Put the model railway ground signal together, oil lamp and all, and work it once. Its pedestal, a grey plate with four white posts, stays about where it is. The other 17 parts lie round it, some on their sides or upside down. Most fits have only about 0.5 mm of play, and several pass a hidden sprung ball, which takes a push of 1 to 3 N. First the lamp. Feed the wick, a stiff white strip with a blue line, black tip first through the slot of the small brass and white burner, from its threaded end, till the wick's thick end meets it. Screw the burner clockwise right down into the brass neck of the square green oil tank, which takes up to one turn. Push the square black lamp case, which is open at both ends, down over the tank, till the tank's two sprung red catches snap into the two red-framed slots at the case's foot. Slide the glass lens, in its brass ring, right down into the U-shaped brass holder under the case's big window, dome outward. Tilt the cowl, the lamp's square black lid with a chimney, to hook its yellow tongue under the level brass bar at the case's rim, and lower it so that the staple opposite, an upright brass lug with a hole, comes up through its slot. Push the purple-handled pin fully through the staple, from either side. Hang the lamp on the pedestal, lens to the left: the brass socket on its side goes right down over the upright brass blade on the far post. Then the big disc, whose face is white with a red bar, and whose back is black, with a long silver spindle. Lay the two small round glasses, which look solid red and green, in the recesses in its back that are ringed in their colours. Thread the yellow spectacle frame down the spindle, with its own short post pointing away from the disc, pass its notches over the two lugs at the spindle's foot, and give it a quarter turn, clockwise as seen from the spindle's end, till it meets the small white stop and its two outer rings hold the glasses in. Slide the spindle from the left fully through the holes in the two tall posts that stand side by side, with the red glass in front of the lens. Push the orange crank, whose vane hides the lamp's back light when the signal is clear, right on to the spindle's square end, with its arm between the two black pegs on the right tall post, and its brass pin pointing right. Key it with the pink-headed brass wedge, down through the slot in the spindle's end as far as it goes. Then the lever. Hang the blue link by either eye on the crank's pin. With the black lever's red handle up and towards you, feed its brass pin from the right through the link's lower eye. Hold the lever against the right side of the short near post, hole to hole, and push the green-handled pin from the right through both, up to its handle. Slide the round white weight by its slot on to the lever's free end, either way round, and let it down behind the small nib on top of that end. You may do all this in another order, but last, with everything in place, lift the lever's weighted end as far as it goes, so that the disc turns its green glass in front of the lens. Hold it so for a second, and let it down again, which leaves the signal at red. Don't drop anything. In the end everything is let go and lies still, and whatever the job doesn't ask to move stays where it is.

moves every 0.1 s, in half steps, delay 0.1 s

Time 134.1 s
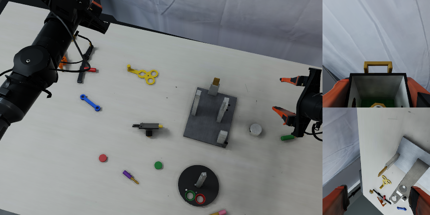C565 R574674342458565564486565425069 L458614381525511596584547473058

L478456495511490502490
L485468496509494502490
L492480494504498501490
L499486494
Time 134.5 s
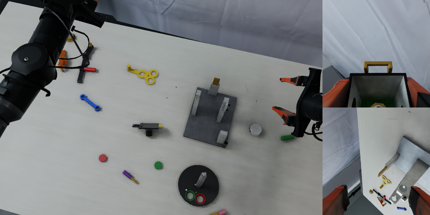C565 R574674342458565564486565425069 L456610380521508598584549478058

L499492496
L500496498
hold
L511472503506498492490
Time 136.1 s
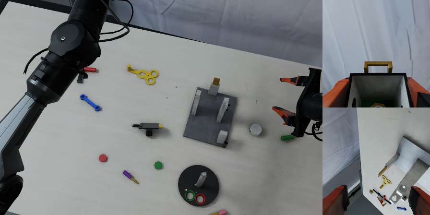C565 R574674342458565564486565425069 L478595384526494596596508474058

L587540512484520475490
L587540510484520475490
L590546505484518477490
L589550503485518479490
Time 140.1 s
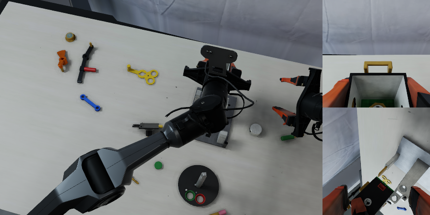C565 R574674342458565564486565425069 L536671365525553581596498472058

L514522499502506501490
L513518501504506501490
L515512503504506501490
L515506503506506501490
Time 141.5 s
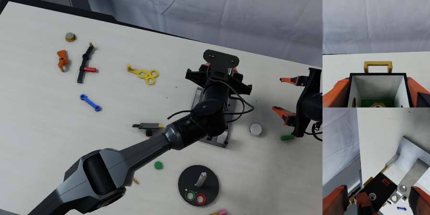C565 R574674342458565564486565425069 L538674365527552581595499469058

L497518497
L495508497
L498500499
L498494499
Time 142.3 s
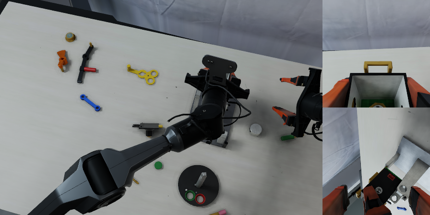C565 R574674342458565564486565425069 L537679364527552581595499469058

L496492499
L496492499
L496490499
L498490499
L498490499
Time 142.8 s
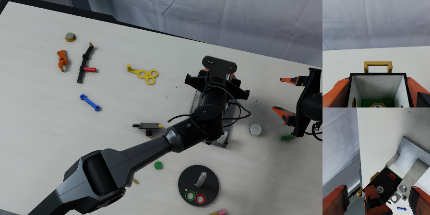C565 R574674342458565564486565425069 L537679364527552581595499469058

L498490500
L496494501
L498496500
hold
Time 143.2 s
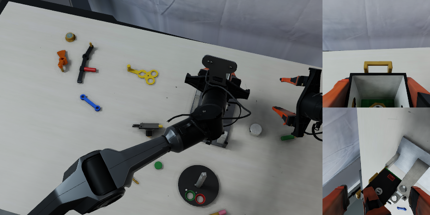C565 R574674342458565564486565425069 L537678364527551581595499469058

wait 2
L496508501
L496512501498498499490
L496516501
L498520500
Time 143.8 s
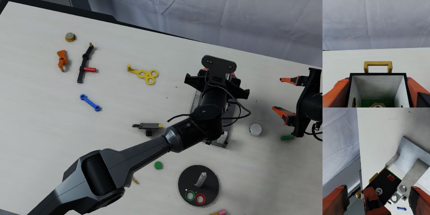C565 R574674342458565564486565425069 L537679364527552581595498470058

L500522500
L502522500
L502518500
L502520500
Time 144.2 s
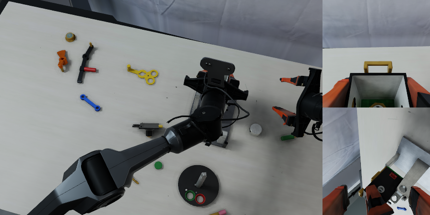C565 R574674342458565564486565425069 L537681364527552581595498470058

L502524500
L502526500
L502530500
L502532500
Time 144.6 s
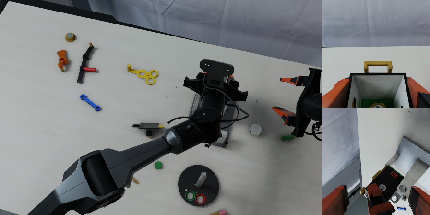C565 R574674342458565564486565425069 L537682364527551581595497470058

L502532500
L502534500
L502536500
L502538500
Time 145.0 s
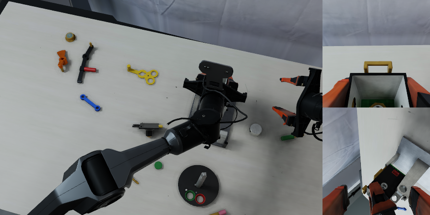C565 R574674342458565564486565425069 L537684364527551582595497470058

L502540500497500505490
L502536500497500505490
L500534500497500505490
L498530500
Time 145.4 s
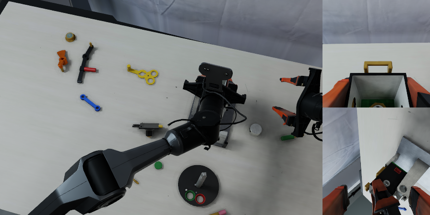C565 R574674342458565564486565425069 L537686364527551581595497470058

L498526500
L500526500
L500526500
L500526500
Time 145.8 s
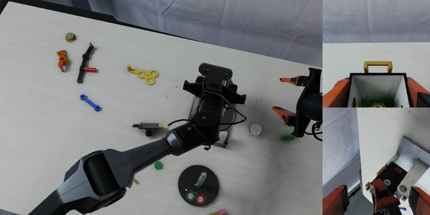C565 R574674342458565564486565425069 L537687364527552581595497470058

L498520500
L498514499
L498510499
L500510498
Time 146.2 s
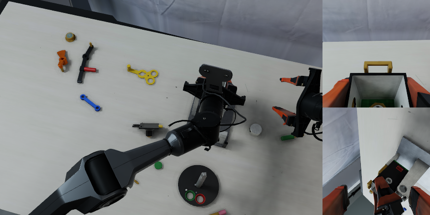C565 R574674342458565564486565425069 L537688364527552581595498470058

L500510498
L498508500
L500508500
L500508498
L500508500
L500506500
L500506500
L500506500
L500506500
L500504500
L500504500
L500504500
L500504500
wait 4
L500500500500500500514
L500496500502500500513
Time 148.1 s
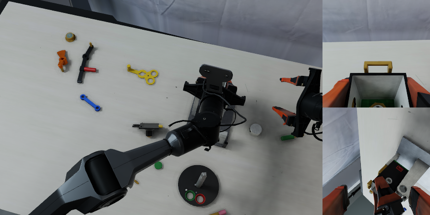C565 R574674342458565564486565425069 L537688364527552581595498470064

L500496500502500500510
hold
L497486497
L496474493
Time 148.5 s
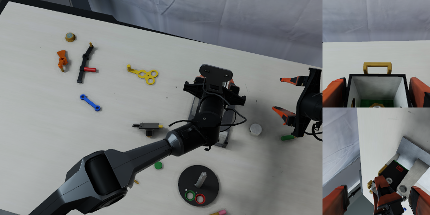C565 R574674342458565564486565425069 L537687364527551581595498470069

L491458488
L488444486500498502500
L467442502499494502500
L451448518497492505500
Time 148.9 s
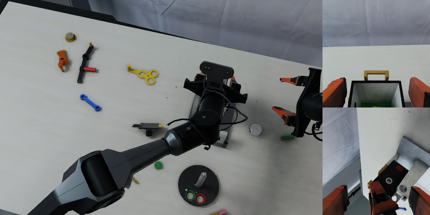C565 R574674342458565564486565425069 L536680363528551581595497469069

L437464536497490505500
L421482556497486505500
L427496555497486505500
L426506553495488505500
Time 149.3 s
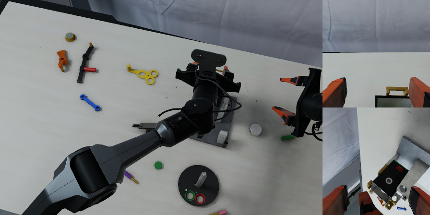C565 R574674342458565564486565425069 L528676370523552582597498474069

L428508550495490505500
L428508552495490505500
L425508555497490503500
L424510553497490503500
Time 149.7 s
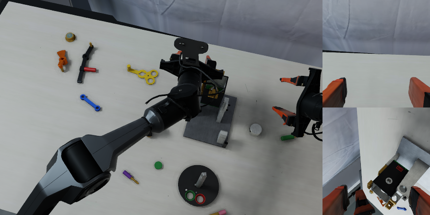C565 R574674342458565564486565425069 L517678378517554582598500480069

L424512553497490503500
L424514551497490503500
L423514547497490503500
L423516546496490501500
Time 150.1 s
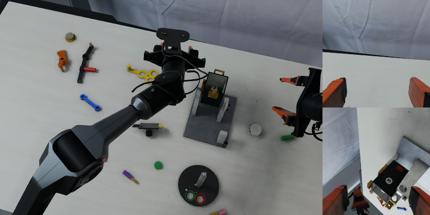C565 R574674342458565564486565425069 L505681387511556582599501486069

L422516544496490501500
L420516542496490501500
L419516540496492501500
L419516538496492501500
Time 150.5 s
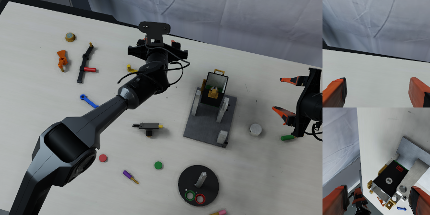C565 R574674342458565564486565425069 L492685394506558582600501492069

L418516536496490501500
L418516534496490501500
L417516530496490501500
L414520529496490501500
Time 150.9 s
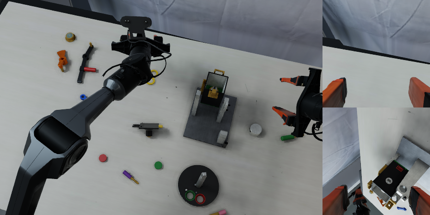C565 R574674342458565564486565425069 L477689401501559581600501498069

L414520527496490501500
L413518525496490499500
L413518523496490499500
L413520521496490501500
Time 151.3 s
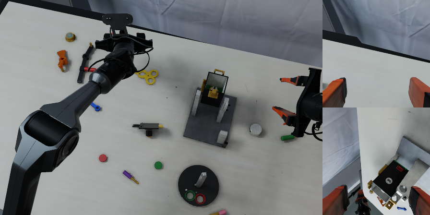C565 R574674342458565564486565425069 L465692405497561579600501504069

L412520519496490501500
L412522517496490499500
L411524515496490499500
L409526514496492499500
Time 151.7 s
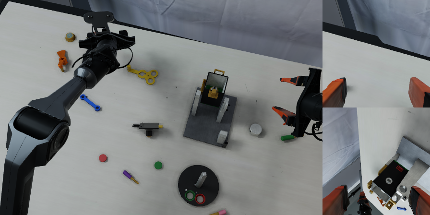C565 R574674342458565564486565425069 L451695408492562578600500510069

L410528511496492501500
L410528511494490501500
L412530509494490501500
L412534509494490499500
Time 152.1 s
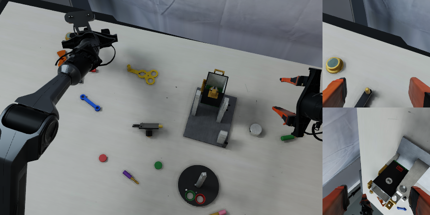C565 R574674342458565564486565425069 L437698411488563576599499516069

L419538505494492499500
L438534501494494499500
L451534504494496499500
L462532505496496499500
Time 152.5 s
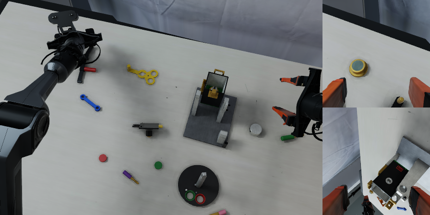C565 R574674342458565564486565425069 L425703412485565575598499520069

L467530508
L469524509
L473516509498496499500
L477512508
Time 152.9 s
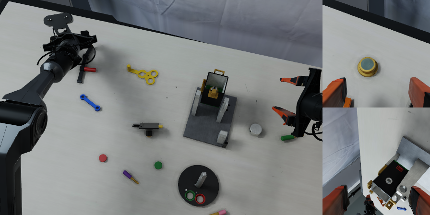C565 R574674342458565564486565425069 L421706414485566574598499521069

L479512505
L478514503
L478514503
L481512505
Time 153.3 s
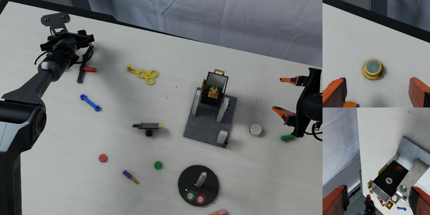C565 R574674342458565564486565425069 L419707414484566573598499522069

L486508503
L492506500
L494506499
L496504499
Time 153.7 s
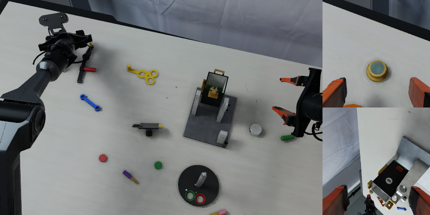C565 R574674342458565564486565425069 L418708415484566573598499522069

L496506499
L496506499
L496504499
L496504499
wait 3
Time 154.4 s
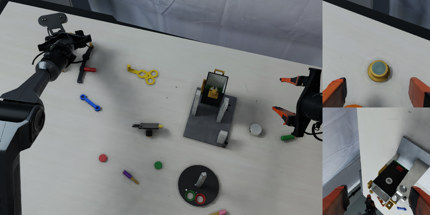C565 R574674342458565564486565425069 L417708415484567573597499522069

hold
L499512515500500500478
L496522528500500500478
L496522526500500500489
L491520523
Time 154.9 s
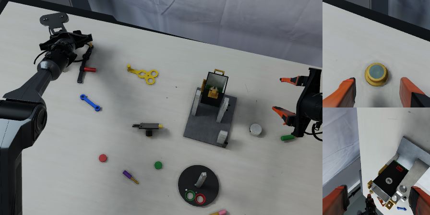C565 R574674342458565564486565425069 L417712418485566573598498521048

L491516521
L491512521
L489512515
L492508508
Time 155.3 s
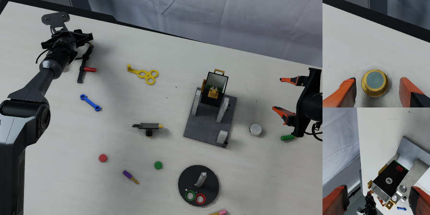C565 R574674342458565564486565425069 L417714422486566574598498521048

L491506506
L492506508
L490508511
L492508508
